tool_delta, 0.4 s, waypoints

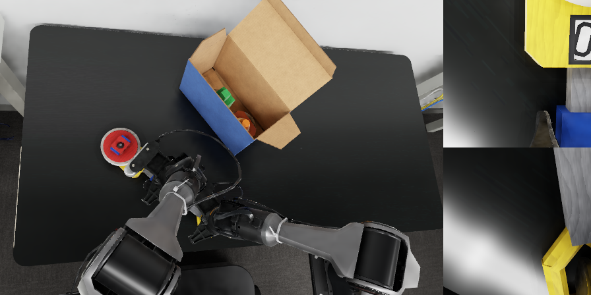R 182 835 25, 0 100 0, 79 0 61, 0. L 49 831 132, -20 97 16, 61 0 79, 49. Camera 850, 24 94 25, 97 -25 0

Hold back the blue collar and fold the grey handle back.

R500500500500500500500 L500499501500500500451
